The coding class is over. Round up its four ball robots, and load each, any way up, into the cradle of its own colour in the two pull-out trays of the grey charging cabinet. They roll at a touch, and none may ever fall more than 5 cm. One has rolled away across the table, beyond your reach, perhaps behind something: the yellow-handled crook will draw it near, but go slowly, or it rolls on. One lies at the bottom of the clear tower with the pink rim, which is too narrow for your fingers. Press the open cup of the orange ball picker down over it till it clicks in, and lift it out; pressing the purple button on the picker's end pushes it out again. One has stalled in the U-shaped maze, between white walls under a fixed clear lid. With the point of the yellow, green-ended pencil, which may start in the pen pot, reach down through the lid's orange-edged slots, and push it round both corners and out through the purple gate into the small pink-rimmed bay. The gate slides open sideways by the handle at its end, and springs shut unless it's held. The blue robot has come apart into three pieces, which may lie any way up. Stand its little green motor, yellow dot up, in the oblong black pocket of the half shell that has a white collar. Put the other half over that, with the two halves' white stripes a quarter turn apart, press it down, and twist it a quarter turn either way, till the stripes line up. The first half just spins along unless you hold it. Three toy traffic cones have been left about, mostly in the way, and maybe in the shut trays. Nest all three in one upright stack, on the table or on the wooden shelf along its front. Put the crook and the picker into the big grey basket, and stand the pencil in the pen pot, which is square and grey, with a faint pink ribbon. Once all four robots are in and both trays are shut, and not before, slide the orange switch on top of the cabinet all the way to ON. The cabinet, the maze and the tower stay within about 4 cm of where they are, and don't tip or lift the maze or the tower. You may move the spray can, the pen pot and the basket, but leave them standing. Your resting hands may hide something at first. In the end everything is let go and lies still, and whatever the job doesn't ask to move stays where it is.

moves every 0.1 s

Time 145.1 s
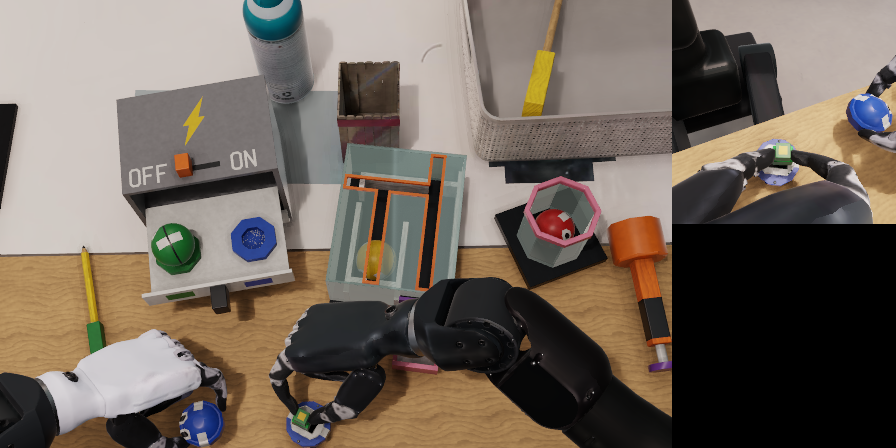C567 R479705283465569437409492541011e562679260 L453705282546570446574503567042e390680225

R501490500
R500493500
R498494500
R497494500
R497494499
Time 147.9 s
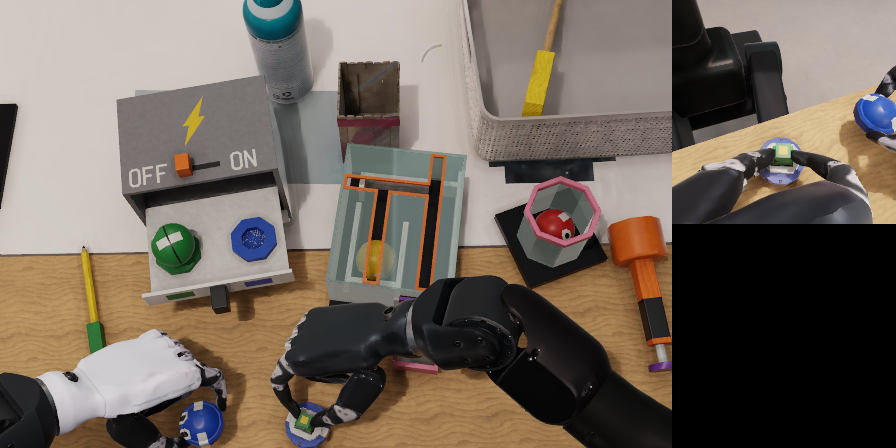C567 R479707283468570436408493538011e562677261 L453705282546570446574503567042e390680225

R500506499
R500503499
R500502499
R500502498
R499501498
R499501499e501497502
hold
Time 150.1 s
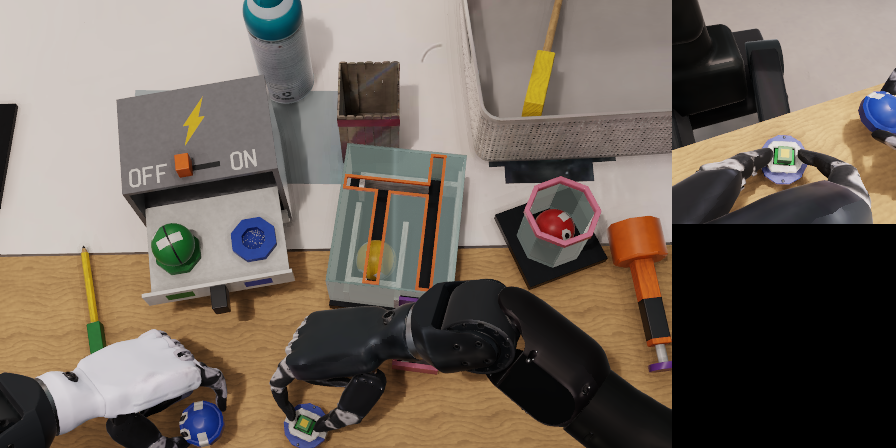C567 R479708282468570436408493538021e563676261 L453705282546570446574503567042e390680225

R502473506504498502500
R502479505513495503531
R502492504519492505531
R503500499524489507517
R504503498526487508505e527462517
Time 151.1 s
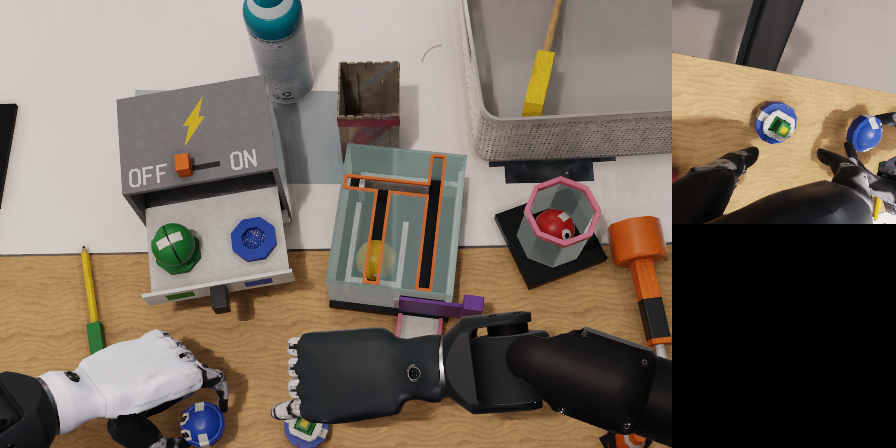C567 R481704284460592498411461479050e577662267 L453705282545571445575503566042e389679226

R507511492528485508500e511494499
R508512494530485507500
R505508496530485509500
R505509495529485509500e505502497 L510497499501506500490
R507514493529486507500e504504496 L520495498501514499490
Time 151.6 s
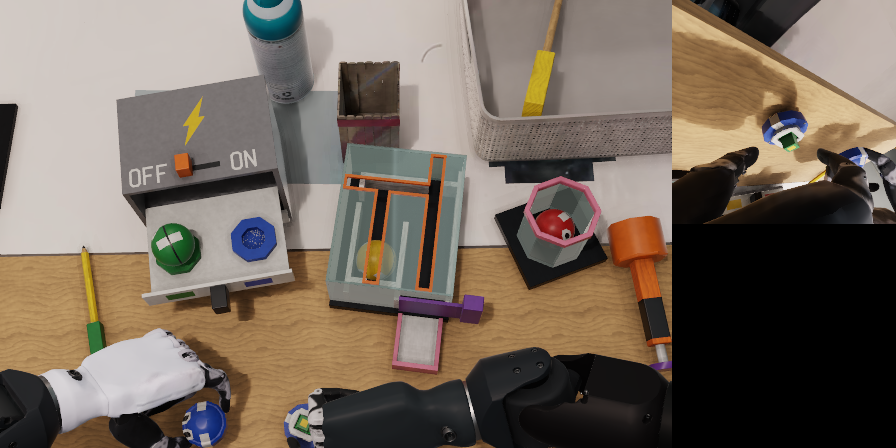C567 R483708281443576533428474436050e580662265 L454705281543571444578503563042e389678228

R505514494530486507500 L526492500501518499490
R503512495529485508500 L527492501501518499490
R502511494522488506500 L522492502502514499490e507492527
R501508496516492504500 L517494502502511500490e504490522
R499505497511494503500 L512496501501509500490
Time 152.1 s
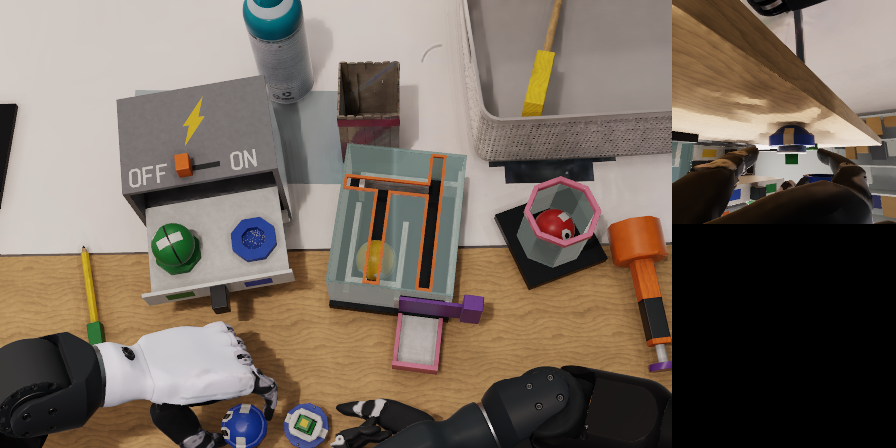C567 R485712280429552547445500417050e581664263 L464702281529571436591501542042e393676239

R499504497507496502500e500514491 L510496501501507500490
R499503498504498501500e501514490 L507498501501505500490
R498502498 L506499500500504500490
R498502498 L503500499e499495505
R498502498 L502500499e497495503
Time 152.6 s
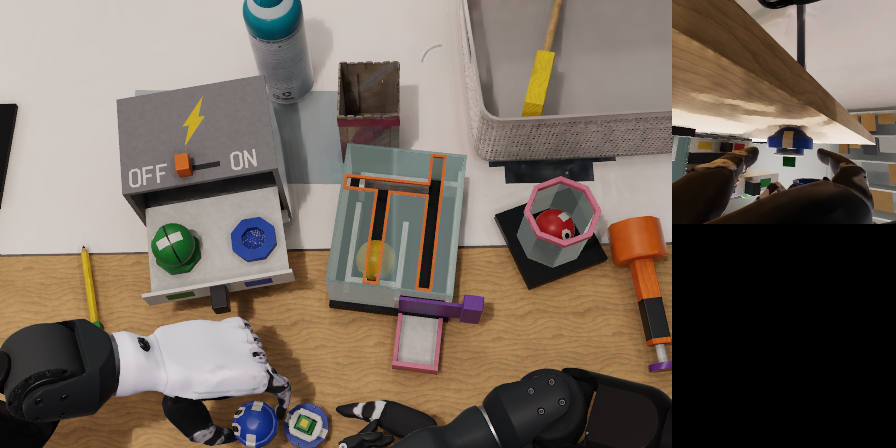C567 R485712280427549548447504415050e581667261 L467701281525571435593501536042e395675242

R499502498
R499501498
hold
hold
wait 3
R495502504
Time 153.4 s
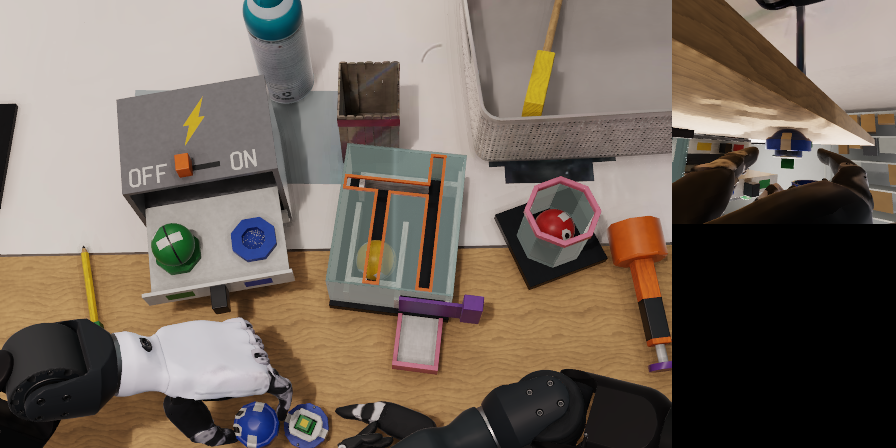C567 R485713280427549548447504415050e581668261 L467701281525571435593501536042e395674243

R491503507
R489502506500499501500
R491501505e490509498
R492501505e492510496
R492502504
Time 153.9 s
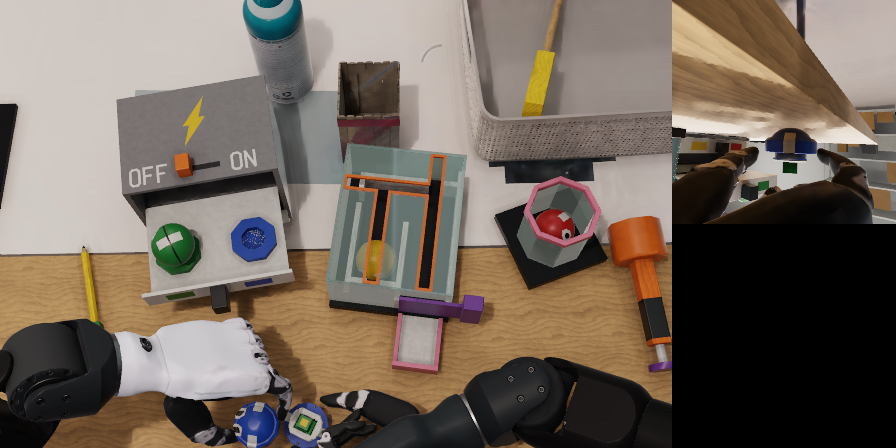C567 R481713283426548547448504415050e577671261 L467701281525571435593501536042e395674243

R493505502
R495503501
R496502502
R497501502
R498500501
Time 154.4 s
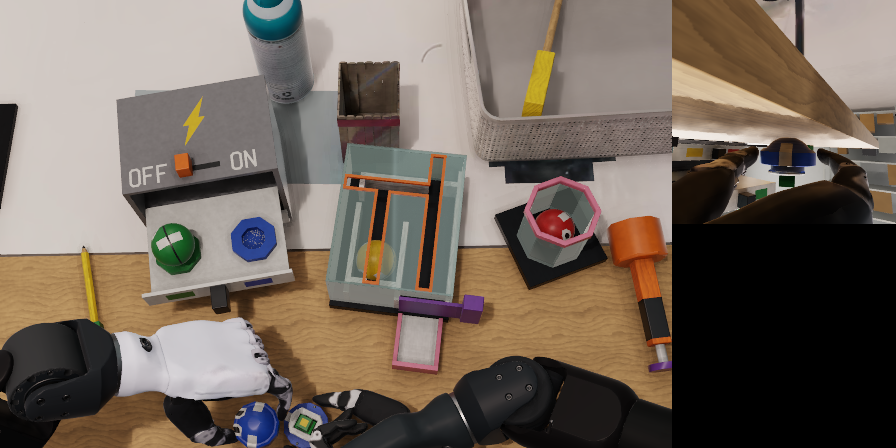C567 R479715283426549547448503415050e574672261 L467701281525571435593501536042e395674243

hold
R500499500500499501475
R500499501500499501475
R500499501500500500488
R500499501500500500489
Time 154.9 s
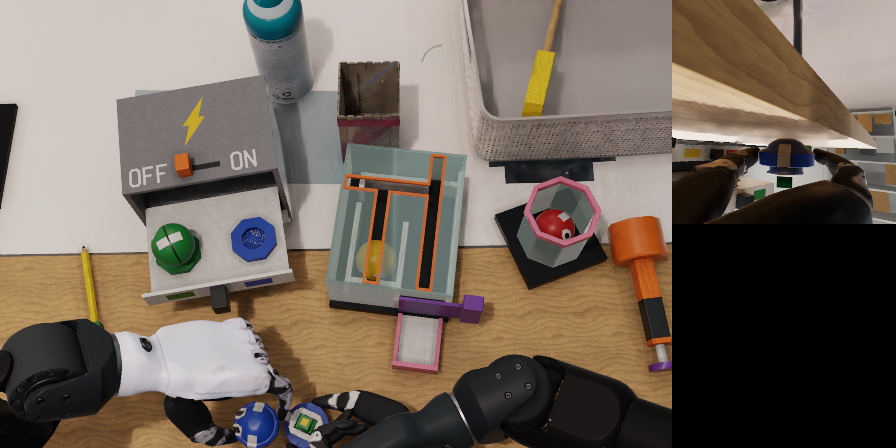C567 R479715283426549546449503414045e573672261 L467701281525571435593501536042e395674243

R500499500500500500489e500504497
R500500500500492500490e491500503
R500500500499484500490
R498501503500489500490
R497501504501497499490
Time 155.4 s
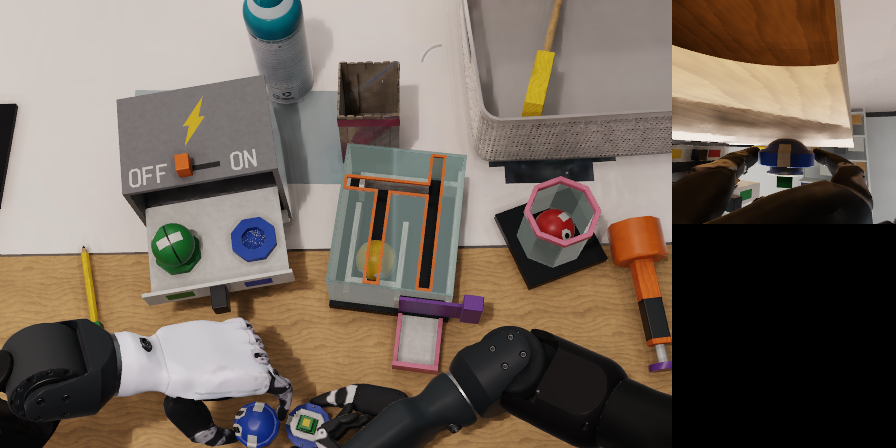C567 R479715283420549535461503408045e569672263 L467701281525571435593501536042e395674243

R498500501
hold
hold
L511500502500500499490
L521499504
L519499504501501498490
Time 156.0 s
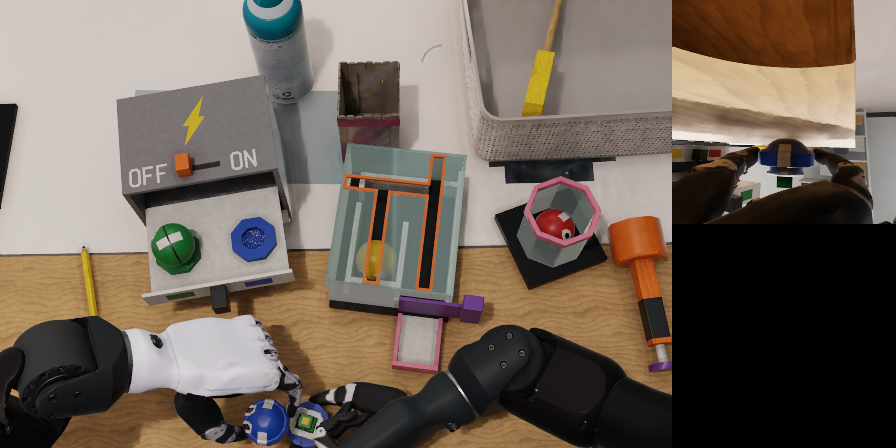C567 R479715283420549535461503408045e569672263 L470701282526571434593500537043e396675244

L518499503
L516500504501501499490
L517501503
L514501503500501499490e506498509
L508501502e501495506
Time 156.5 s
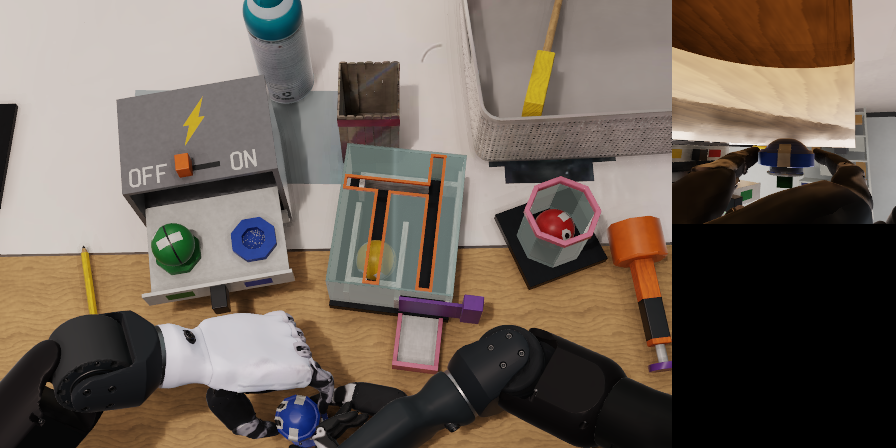C567 R479715283420549535461503408045e569672263 L477701282526571434594498534043e401676247

L503503501
L501506501
L500508500
L500509500
L500510499
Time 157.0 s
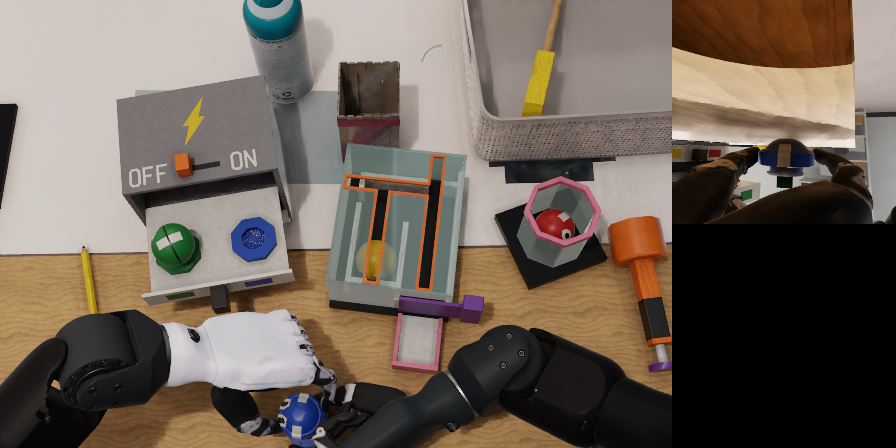C567 R479715283420549535461503408045e569672263 L477703283526571435594498535043e401676248

L501507499e498497501
L501504499e497496502
L500502499
hold
hold
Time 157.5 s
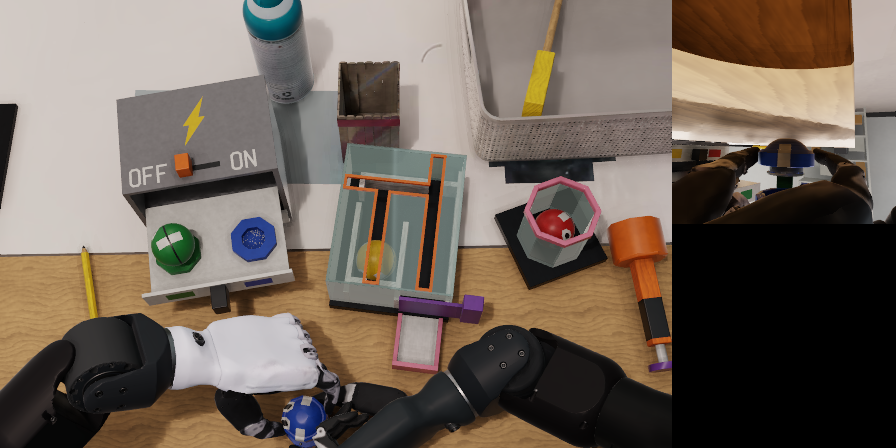C567 R479715283420549535461503408045e569672263 L478704283526571435594498535043e400675248

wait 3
L500504499
L500507499499500499490
L500508499
L499508500
L500506500e498496502
L501505501e497495503
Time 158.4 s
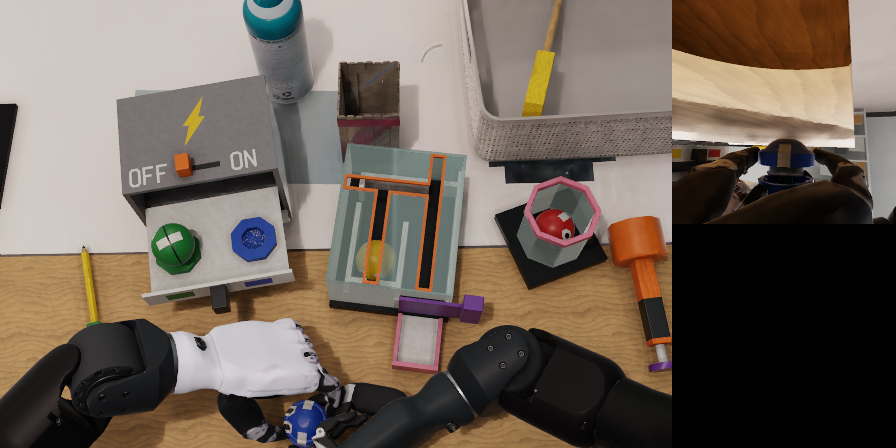C567 R479715283420549535461503408045e569672263 L478708282527570434594497535043e400676248

L499506500
L498505501
L499505501
L499507501
L498507501e498496502
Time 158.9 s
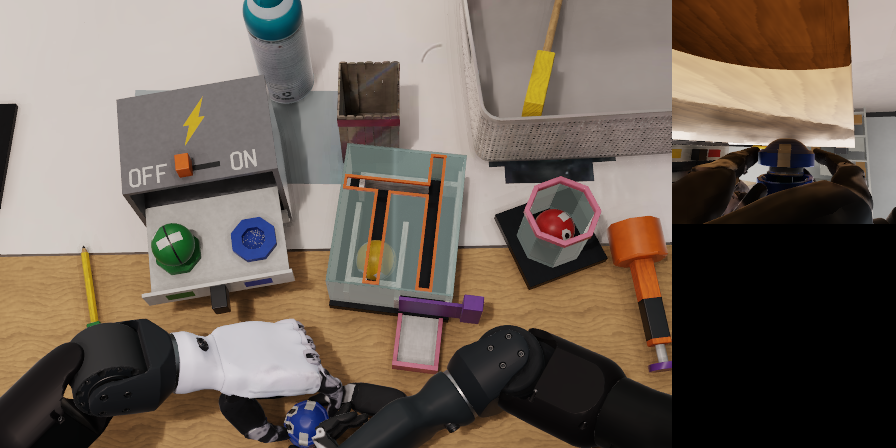C567 R479715283420549535461503408045e569672263 L479708282527570434594495534043e400675248

L497507501e498496502
L496507502
L497506502
L497506501
L497506502
L497506502
L497506502
L497503502
L496500503
L496501502
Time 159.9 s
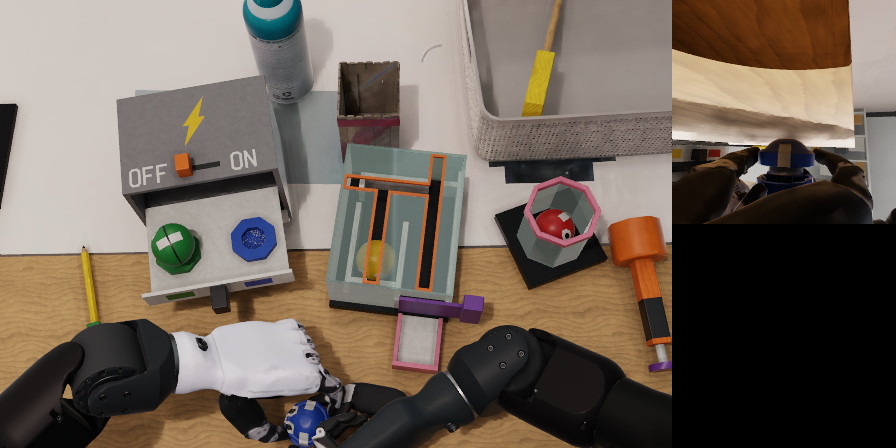C567 R479715283420549535461503408045e569672263 L479708282527570434594495534043e399674249

L496502500
L497502501e496493502
L496501503e496491504
L495502503
L495502504
